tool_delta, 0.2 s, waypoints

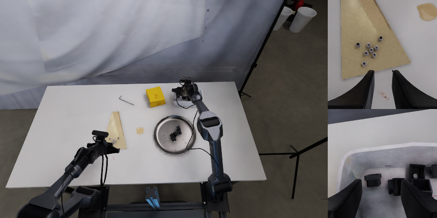R 120 946 726, -12 83 54, 99 16 -4, 47. L -295 907 343, 10 85 52, 98 0 -19, 20. Camera 1026, 0 85 53, 100 0 0

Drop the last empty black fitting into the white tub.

R503502500500501502501 L500500500500500500501
